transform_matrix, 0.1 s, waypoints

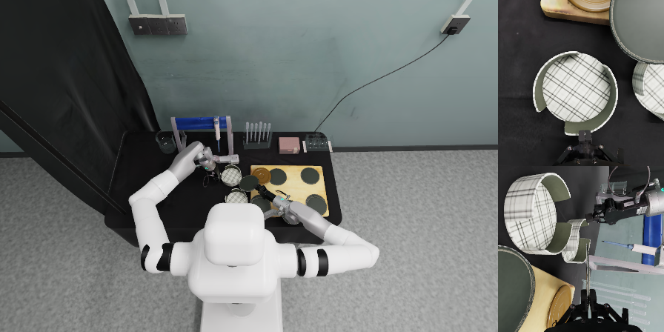R 414 -79 98, 63 69 -34, 23 25 94, 4. L 496 117 44, 6 -27 -96, -98 -21 0, 0. Camera -153 -29 1329, 49 -1 -87, 2 -100 2
right matrix: -0.737 0.233 0.634 0.414 0.676 0.249 0.694 -0.079 0.004 0.940 -0.341 0.098; gripper: 0.004
left matrix: 0.197 -0.979 0.060 0.496 -0.941 -0.205 -0.269 0.117 0.275 -0.004 -0.961 0.044; gripper: 0.000

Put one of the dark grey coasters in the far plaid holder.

right matrix: -0.842 0.181 0.509 0.465 0.540 0.287 0.791 -0.033 -0.002 0.941 -0.339 0.110; gripper: 0.000
left matrix: 0.196 -0.979 0.054 0.496 -0.941 -0.203 -0.271 0.117 0.276 0.003 -0.961 0.044
